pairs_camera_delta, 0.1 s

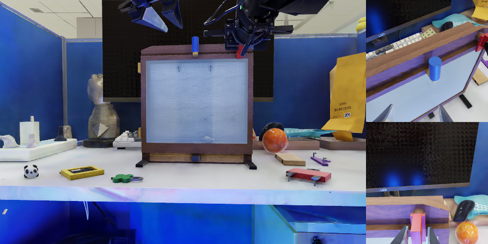R 134 -179 538, 9 -4 100, 100 0 -9, 16. L -25 -209 508, 50 40 77, 83 2 -55, 38. Camera 124, 0 -100 -3

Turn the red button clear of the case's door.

R: position x=+0 y=+1 z=+0 rotation rx=-0.1 ry=-0.2 rz=+0.0 grip=-16 | L: position x=+0 y=+0 z=+0 rotation rx=-0.1 ry=+0.0 rz=+0.1 grip=-1
